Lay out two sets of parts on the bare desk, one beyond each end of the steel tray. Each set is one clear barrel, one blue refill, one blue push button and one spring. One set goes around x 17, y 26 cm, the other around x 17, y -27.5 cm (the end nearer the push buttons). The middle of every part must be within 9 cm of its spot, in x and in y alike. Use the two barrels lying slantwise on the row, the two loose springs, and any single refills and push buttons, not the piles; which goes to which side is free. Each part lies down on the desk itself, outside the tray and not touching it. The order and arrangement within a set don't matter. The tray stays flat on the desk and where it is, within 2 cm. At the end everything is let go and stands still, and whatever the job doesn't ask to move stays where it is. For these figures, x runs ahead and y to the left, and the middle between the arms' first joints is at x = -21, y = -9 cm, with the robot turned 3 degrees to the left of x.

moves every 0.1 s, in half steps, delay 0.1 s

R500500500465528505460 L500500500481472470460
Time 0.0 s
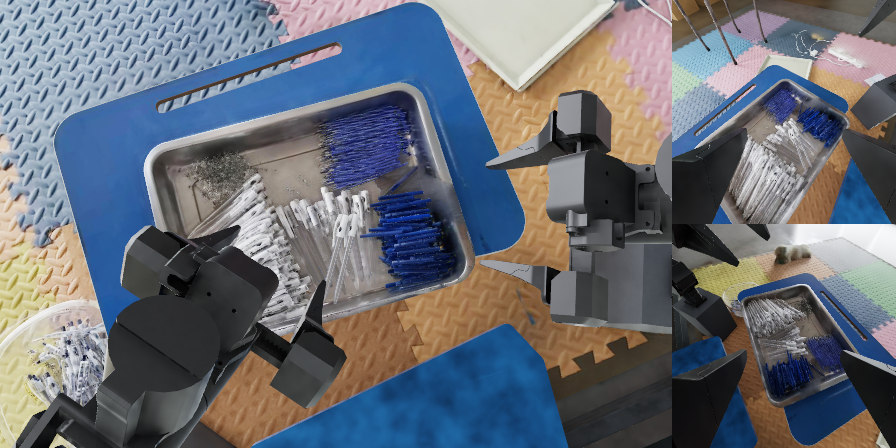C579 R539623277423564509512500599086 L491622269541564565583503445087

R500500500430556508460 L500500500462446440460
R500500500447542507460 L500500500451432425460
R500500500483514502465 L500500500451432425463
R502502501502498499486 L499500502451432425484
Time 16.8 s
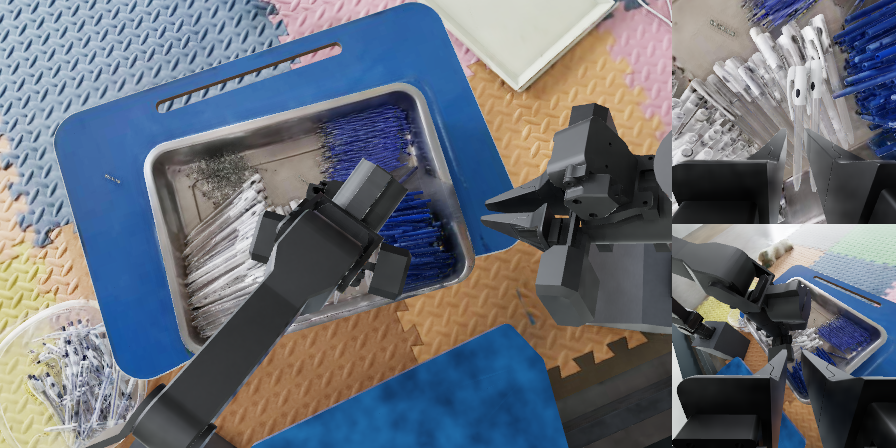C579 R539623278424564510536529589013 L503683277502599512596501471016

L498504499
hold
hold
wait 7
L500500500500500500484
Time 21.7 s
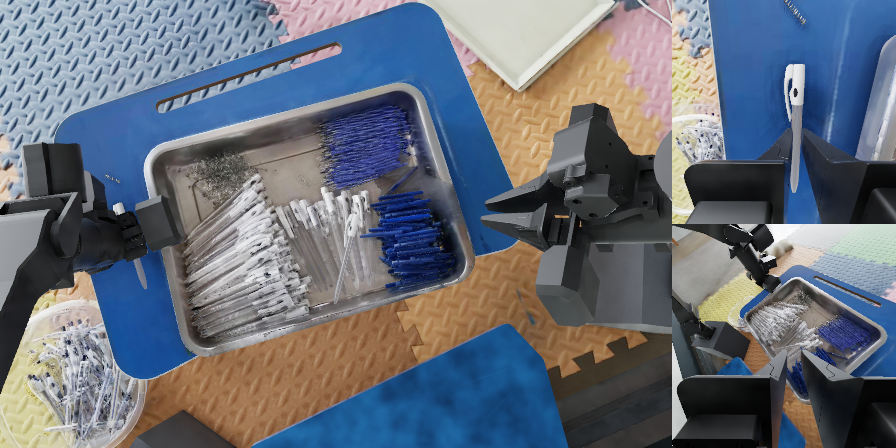C579 R539623278424564510536529589013 L434687283501599514595495531006

hold
hold
hold
L500500500500500500514
L500498500500500500508
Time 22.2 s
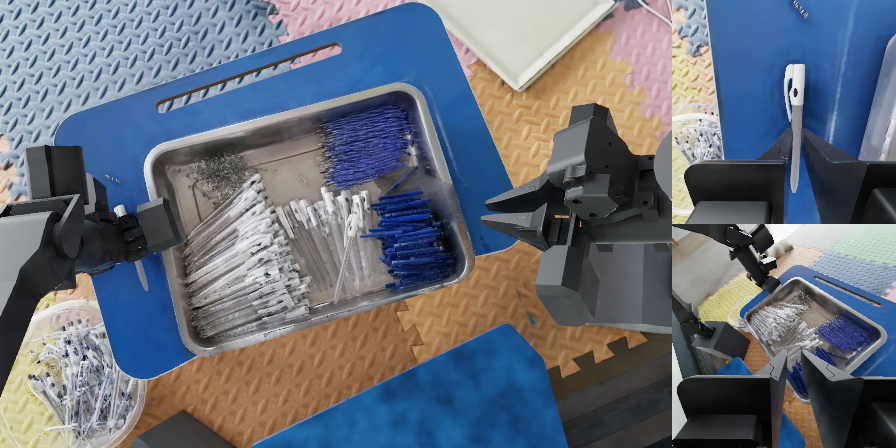C579 R539623278424564510536529589013 L434687282501599513595495531006

L500498500500500500507
L500498500500500500494
L498480499
L501462498
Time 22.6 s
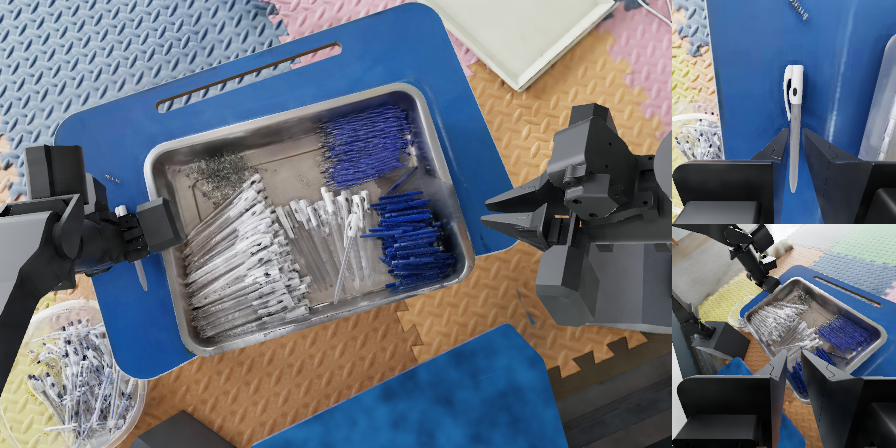C579 R539623278424564510536529589013 L434687282501599514595495531013

L504430501502516501500
L508408500502532501500
L508436502504524499500
L504478501502508499500
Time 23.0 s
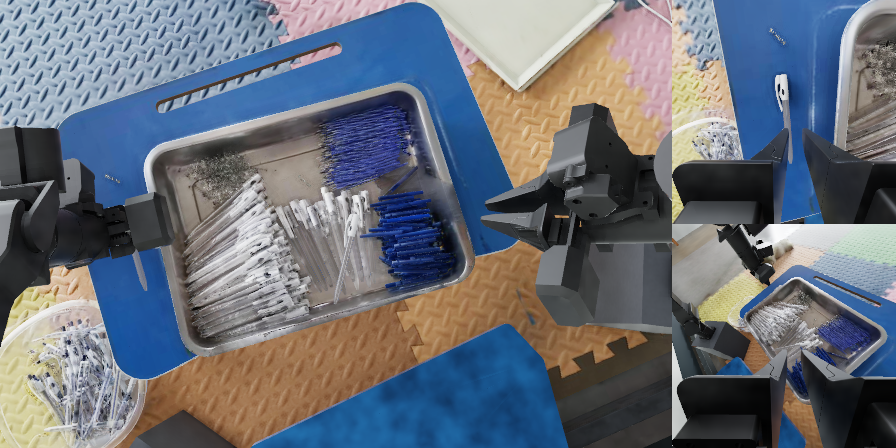C579 R539623278424564510536529589013 L435673283503599515598494519013

hold
hold
hold
hold
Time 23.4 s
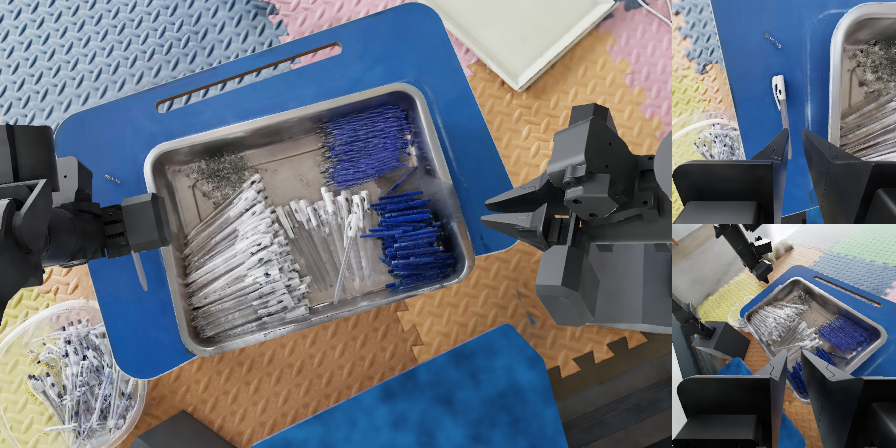C579 R539623278424564510536529589013 L435672283504599515598493518013

L507498506500506500500
L524498521500516500500
L547496541502534501500
L574494559506550502500
L598496569506562502500
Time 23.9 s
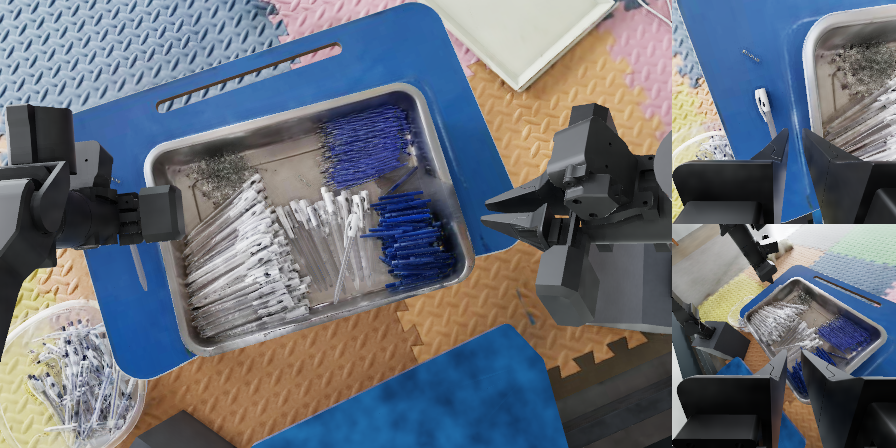C579 R539623278424564510536529589013 L441671288506599515600493502013

L621498573508570500500
L641502570508578500500
L657508558511582499500
L664514543511582499500
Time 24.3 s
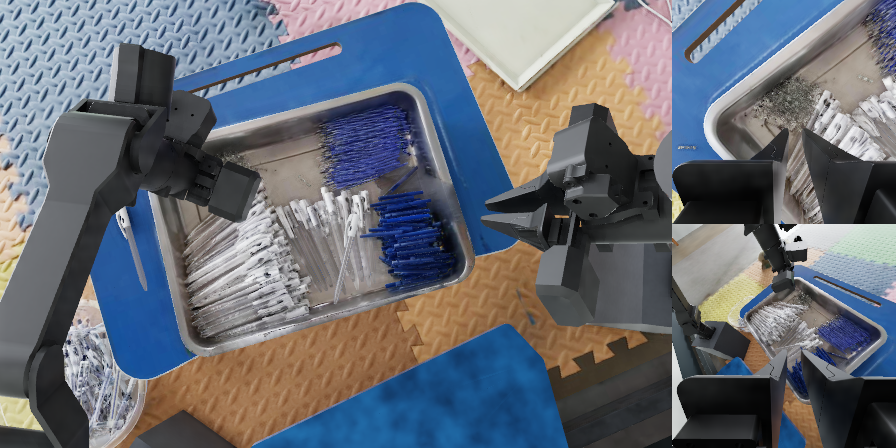C579 R539623278424564510536529589013 L470673304516598515584494447013

L665520527511580499500
L658520512511576499500
L648520497511568497500
L622520491511556497500
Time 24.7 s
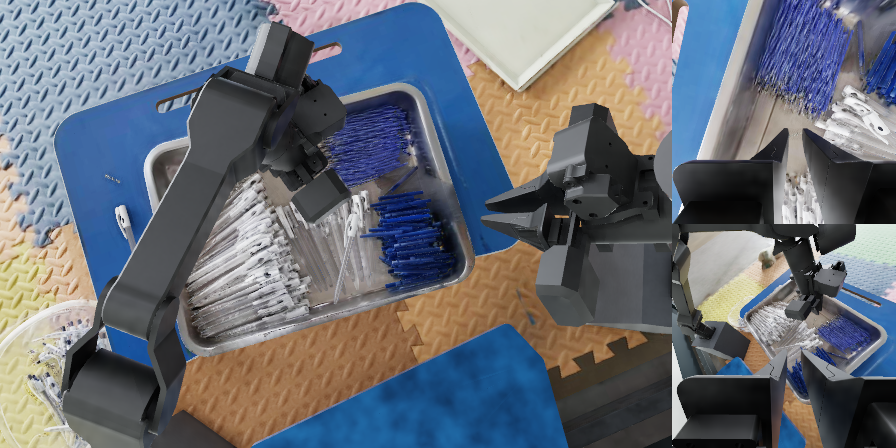C579 R539623278424564510536529589013 L502677307525596510545498411013

L590518486507540498500
L554510491504524499500
L519502497502510501500
hold
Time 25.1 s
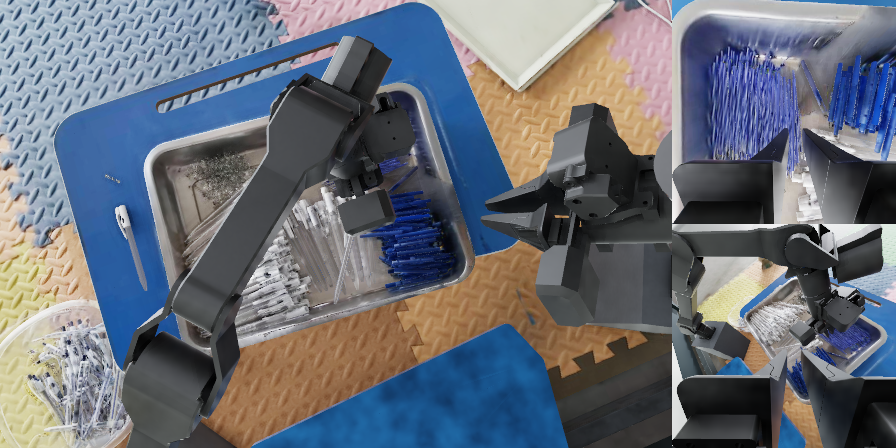C579 R539623278424564510536529589013 L515680305528596508527500404013

hold
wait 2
L500504500
L500508500
L502510501
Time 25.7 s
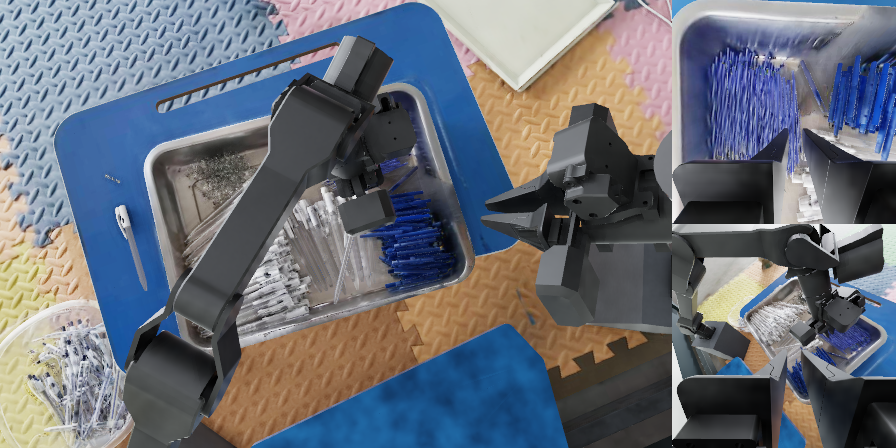C579 R539623278424564510536529589013 L515680305528596508527500404013

L499510502
L499508502
L499510502500502500500
L502508501
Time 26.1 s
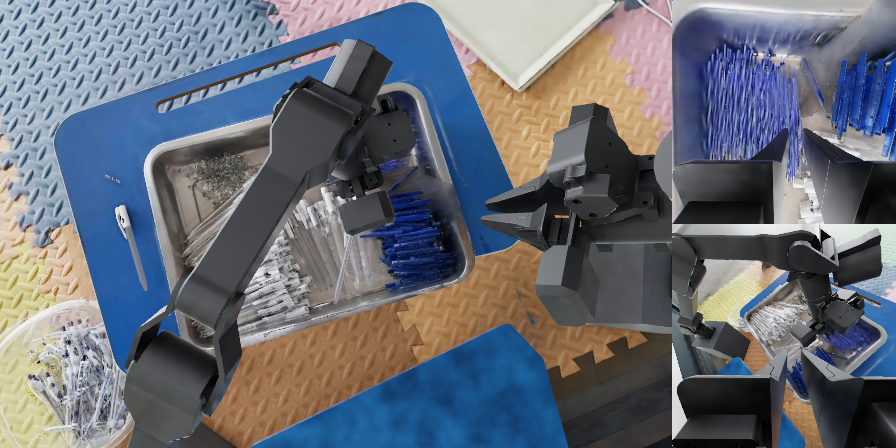C579 R539623278424564510536529589013 L515682306528596508527500404013

L500508500
L500506500
L500508500
L500506500
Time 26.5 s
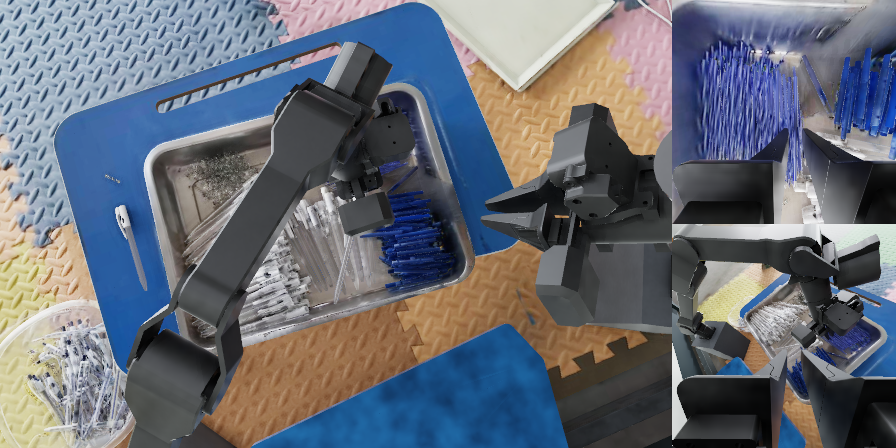C579 R539623278424564510536529589013 L515684306528596508526500403013

L500506500
L500508500
L500500500
L500500500
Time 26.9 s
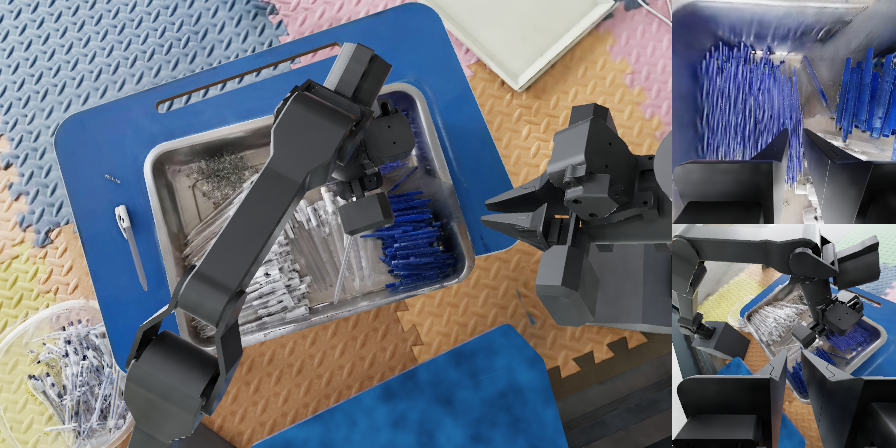C579 R539623278424564510536529589013 L515684306528596508526501403013

hold
hold
hold
L500500500500500500487
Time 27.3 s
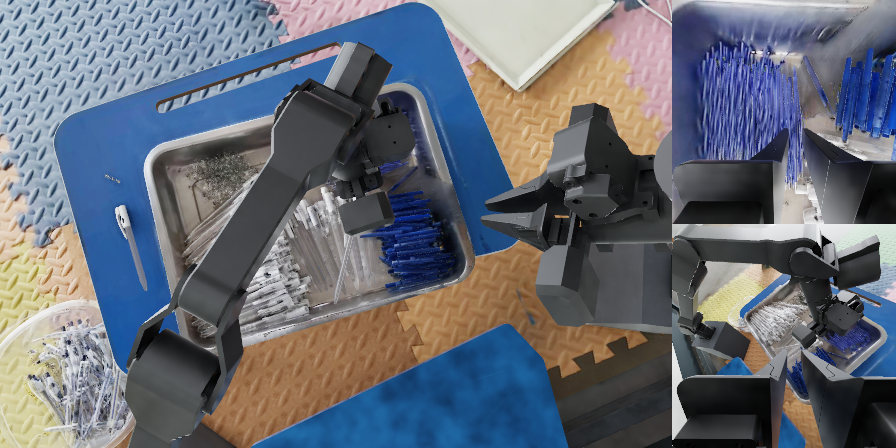C579 R539623278424564510536529589013 L515684306528596508526500403013

L500502500500500500487
hold
hold
L498482499
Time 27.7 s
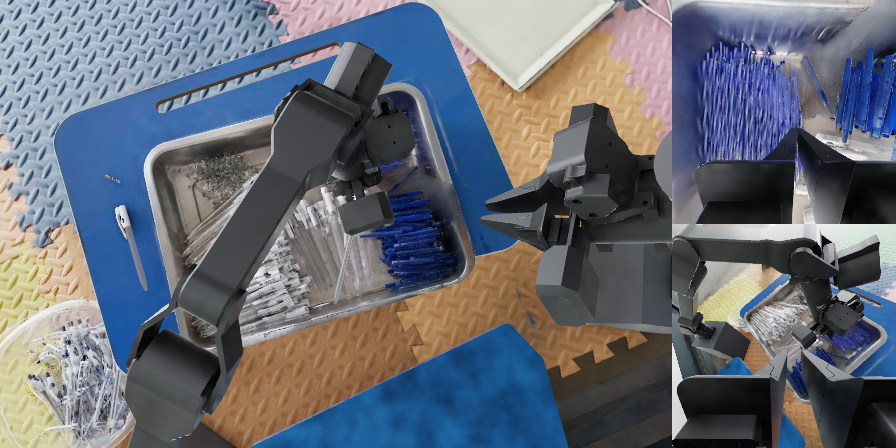C579 R539623278424564510536529589013 L515684306528596508526500403000

L498462499
L486444496500484500500
L473436493501468498500
L478460496501474498500
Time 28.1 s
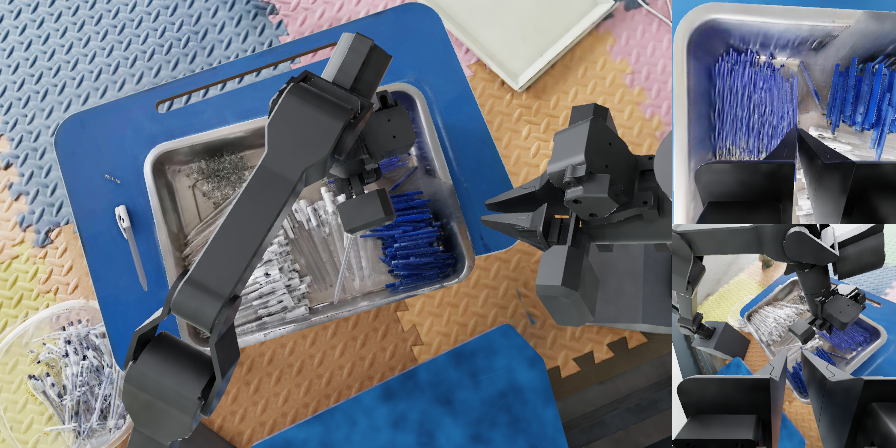C579 R539623278424564510536529589013 L514677305528596509531500405000

L492486500502490501500
hold
hold
hold
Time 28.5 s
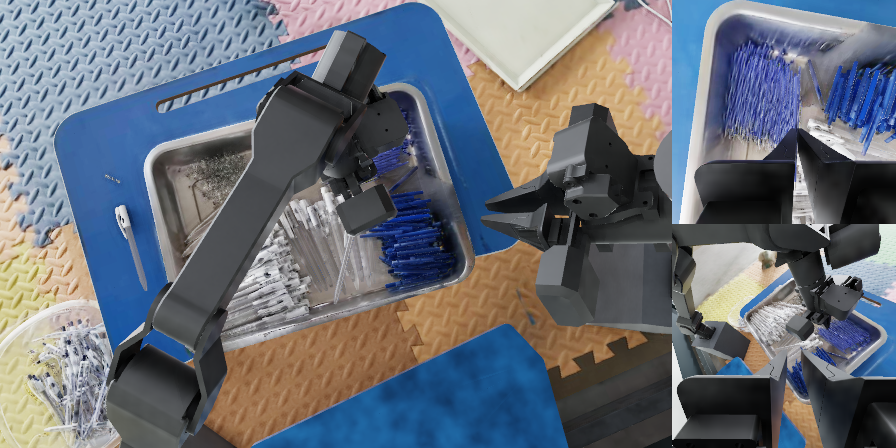C579 R539623278424564510536529589013 L512673305526596512539501408000

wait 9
L494500500498498499500
L474498506498490499500
L447494511498478499500
L417492516498466501500
L395492514499456502500
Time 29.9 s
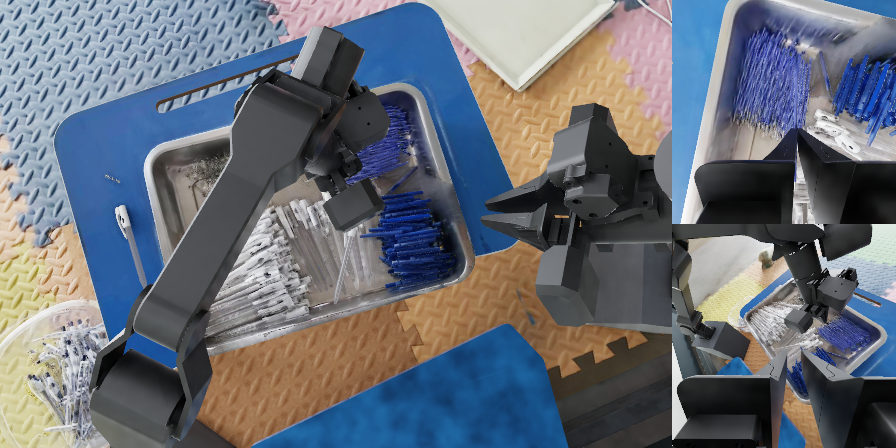C579 R539623278424564510536529589013 L505672306525596514548500412000

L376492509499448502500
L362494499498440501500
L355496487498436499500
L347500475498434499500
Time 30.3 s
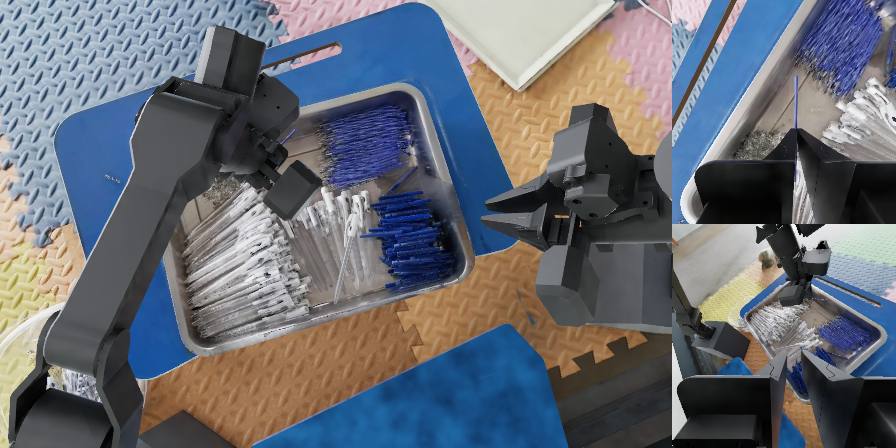C579 R539623278424564510536529589013 L479670307517596521577501436000

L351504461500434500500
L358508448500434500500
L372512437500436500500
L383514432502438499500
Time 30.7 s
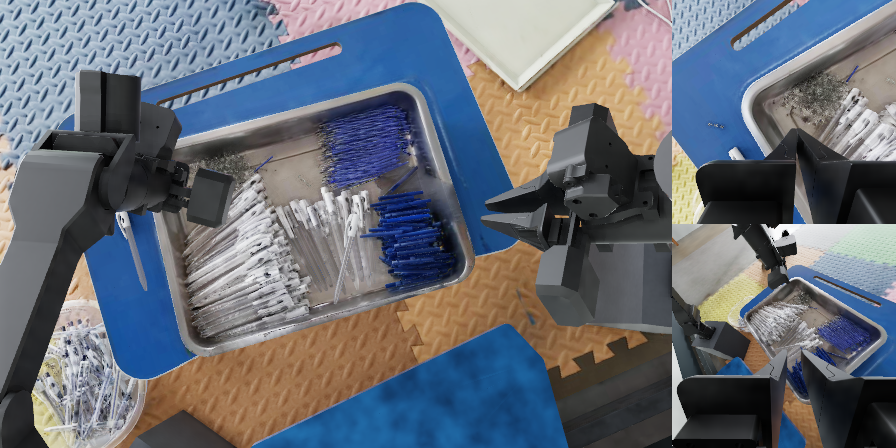C579 R539623278424564510536529589013 L447671297503596527599501483000

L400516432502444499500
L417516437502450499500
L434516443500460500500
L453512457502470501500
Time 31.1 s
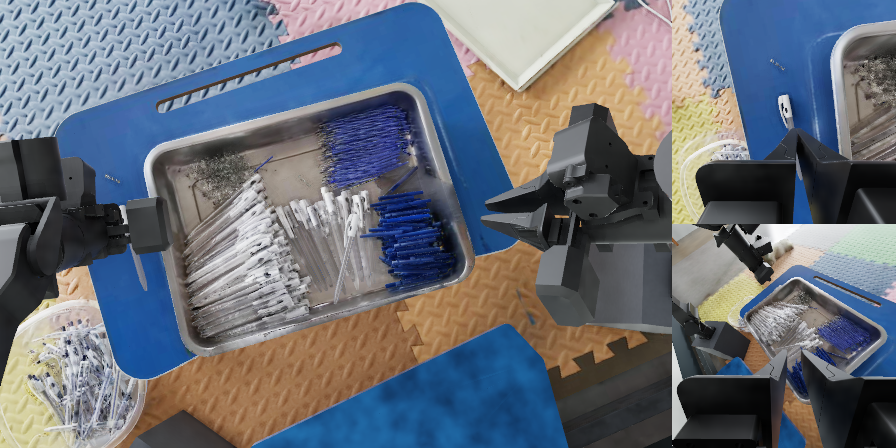C579 R539623278424564510536529589013 L431673285495596528599501515000

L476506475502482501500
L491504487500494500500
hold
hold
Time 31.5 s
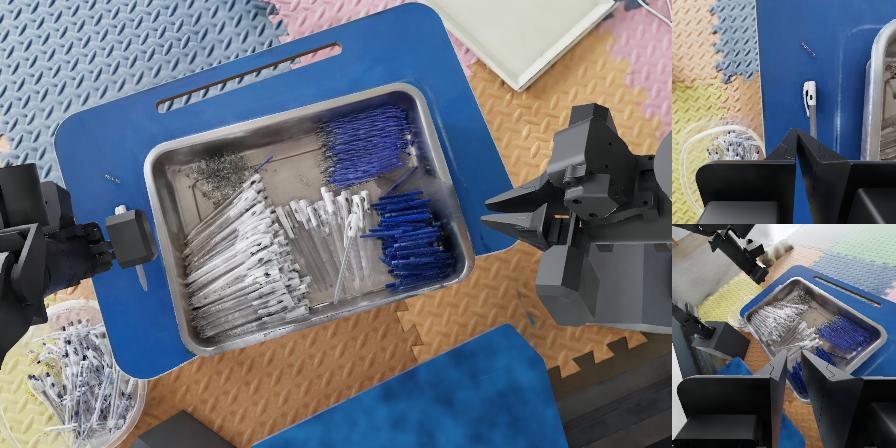C579 R539623278424564510536529589013 L426674280491596528597501526000

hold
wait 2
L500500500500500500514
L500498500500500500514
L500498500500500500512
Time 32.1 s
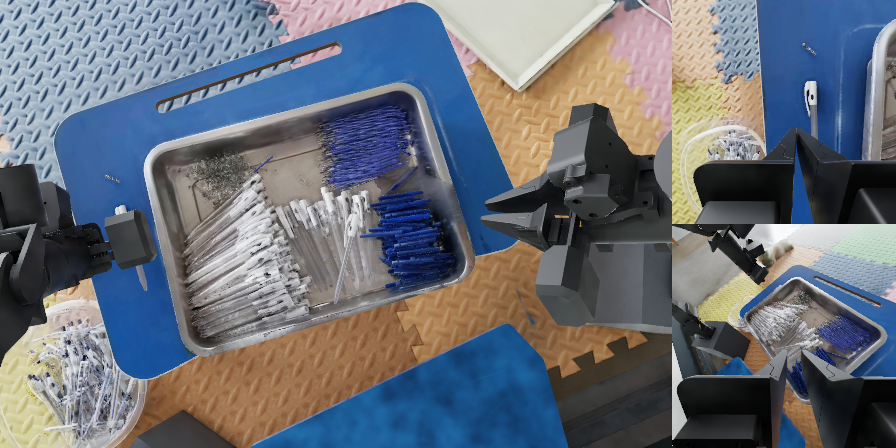C579 R539623278424564510536529589013 L426674280491596528597501526009

hold
hold
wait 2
L503498505
L511496515498508499500
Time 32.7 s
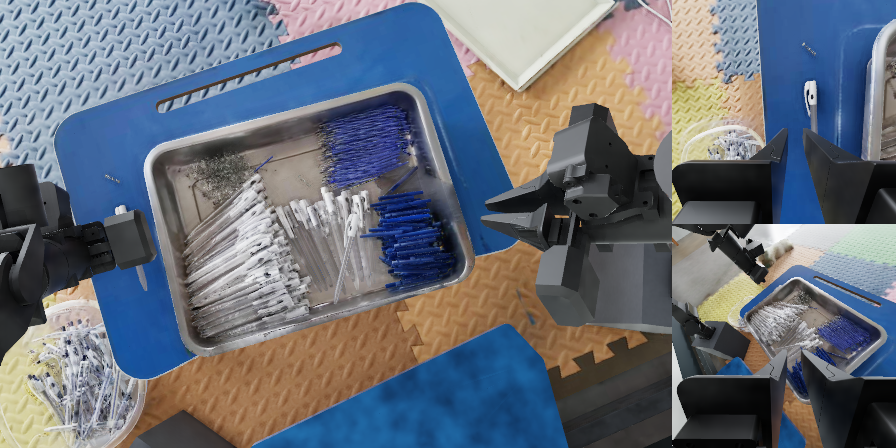C579 R539623278424564510536529589013 L426674280491596528597501526014

L522492528496518501500
L534488542495526503500
L546486553493534504500
L557488560491540504500
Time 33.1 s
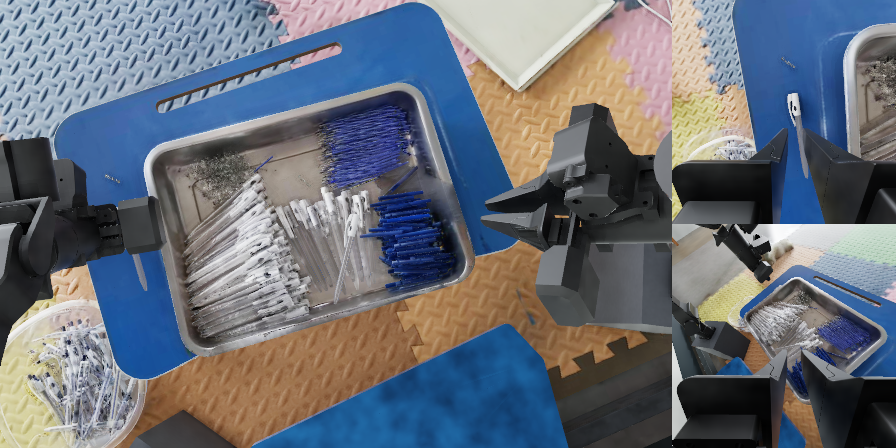C579 R539623278424564510536529589013 L431672287494596526599503512014

L566488563491546504500
L577492561493550504500
L586494560493552504500
L591498555492552506500
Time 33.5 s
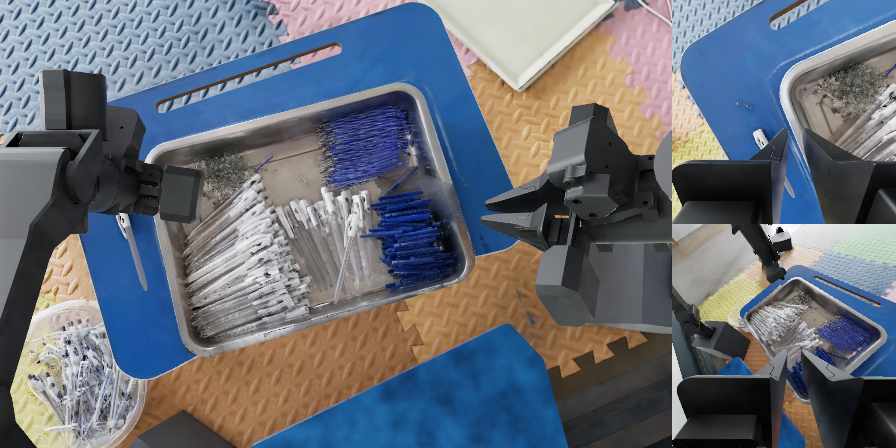C579 R539623278424564510536529589013 L445670300499598522598505480014

L596504546490552506500
L596508537491550504500
L591510530493548504500
L584514520493544504500
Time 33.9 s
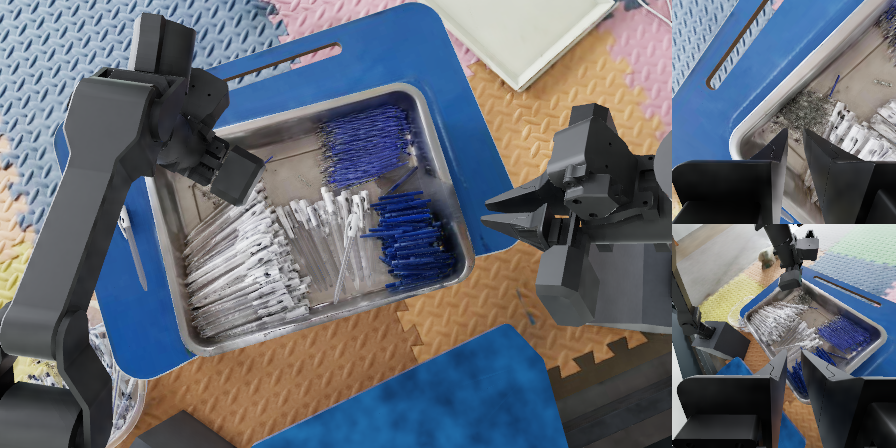C579 R539623278424564510536529589013 L464671309504599515584505446014

L576514512495538503500
L563514506496530501500
L545512503498522501500
L527508501498514501500
